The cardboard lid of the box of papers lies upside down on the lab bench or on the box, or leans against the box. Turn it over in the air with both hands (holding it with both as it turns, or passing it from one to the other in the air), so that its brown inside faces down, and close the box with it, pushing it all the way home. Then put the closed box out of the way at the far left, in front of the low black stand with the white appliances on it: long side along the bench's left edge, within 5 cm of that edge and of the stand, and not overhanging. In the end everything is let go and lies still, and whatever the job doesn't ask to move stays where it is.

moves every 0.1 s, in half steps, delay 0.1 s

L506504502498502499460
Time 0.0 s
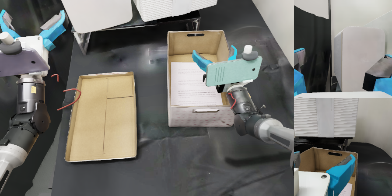C556 R552625384493501600600496507122 L419572378496462592600500504122

L513508506497504500460
L531518512491508499460
L548526519488514499461
L575540526482520497474
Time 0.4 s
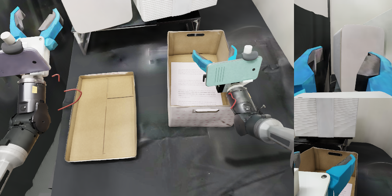C556 R552625384493501600600496507122 L421576380498466594600500502060

L591546530479524495490
L613558531473528496500
L624570529469532495500
L629582523465532497500
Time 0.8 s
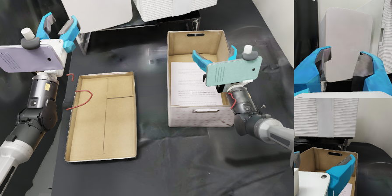C556 R552625384493501600600496507122 L437586385511480597599495488051

L629590515461530497500
L624598505460526498500
L620602497457524499500
L612608484456520500500
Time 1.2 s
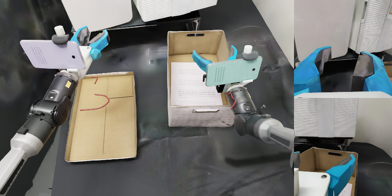C556 R552625384493501600600496507122 L455602386525500597596489476051

L607610478454518502500
L596616465452512505500
L588620459449508506500
L570624447447502509500
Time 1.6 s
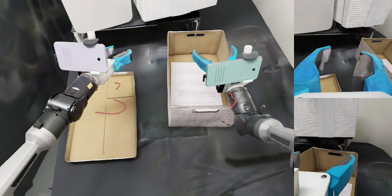C556 R552625384493501600600496507122 L473624381534530589594482470051

L557626440448496515500
L537620431450490519500
L520614426451482521500
L499596426457476523500
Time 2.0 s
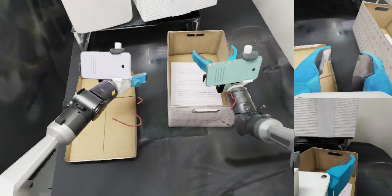C556 R552625384493501600600496507122 L481643371528555578596483478051

L485580428463472525500
L474558437474472523500
L469540446481472523500
L472522460487478518500
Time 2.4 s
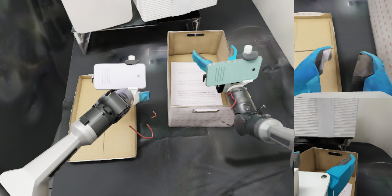C556 R552625384493501600600496507122 L479658358507574567600494496051

L475512470492480514500
L481502482497488510500
L487498491500492507500
L492494497501496506500
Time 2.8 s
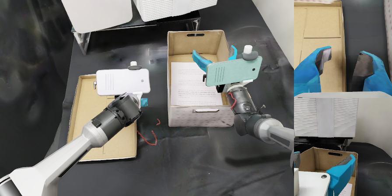C556 R552625384493501600600496507122 L476660354498577564600500504051

L496494499
L497494500
L498494499
L497494500
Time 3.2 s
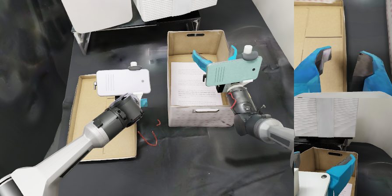C556 R552625384493501600600496507122 L476660354497577564600501505051

L497494500
L497496500
hold
hold
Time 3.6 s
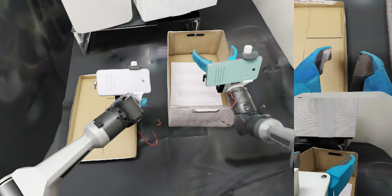C556 R552625384493501600600496507122 L476659354496576564600502505051

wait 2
L502510501
L502522504
L504542508
L506560512
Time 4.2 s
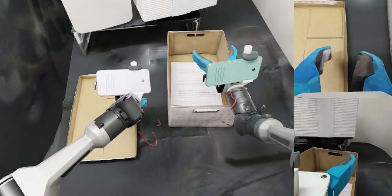C556 R552625384493501600600496507122 L476661354495576565600502506051

L508564513498504499500
L507560515
R498498499501500496464 L505546511
R495494497502500494464 L501534508
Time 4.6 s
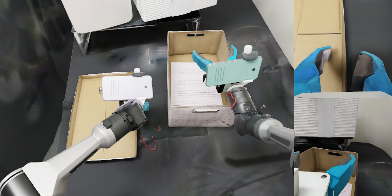C556 R552625384493501600600495507107 L477670356496577564600502504051

R492490494504500488479 L501520506501502498460
R490484490506500485500 L499512504501502498460
R485476487508498479500 L498508503501502498464
R484468484511498474500 L499506502500500500483
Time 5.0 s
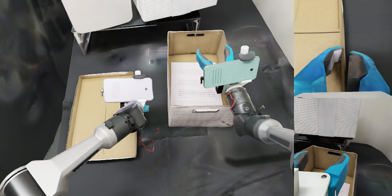C556 R551625383493500600599486507086 L477672356497576565600502503002

R481464479515500469500 L497504500
R479460478515500464500 L494502501
R477454474517500458500 L494482501
R476450471520500455500 L497462500
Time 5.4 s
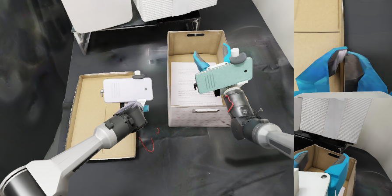C556 R548621380491496600594466507086 L477672356497576565600501504002

R474448467521502449500 L498434503501500498499
R474448464522502445500 L501412506
R473450461524504441500 L500410510506498492499
R475450460523504440500 L501414513509496487499
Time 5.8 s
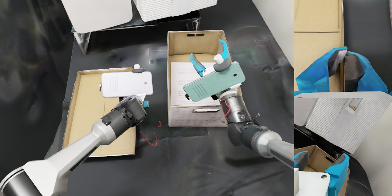C556 R543615375488490599579439503086 L478662358497576565600500505002

R476454458523506440500 L501416520513494482499
R477456459524506439500 L500414524513492478499
R477460459524506439500 L502400528517490473499
R478460458522508437500 L502384531520488468499
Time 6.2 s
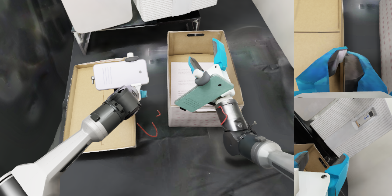C556 R538611370485485598557418496086 L478653361501573569599491508002

R478462458522508437500 L501364533525486461499
R480466459522508437500 L498350533527486458499
R480470459521508439500 L495340531530486455499
R478472458521508439500 L496334527531488453499
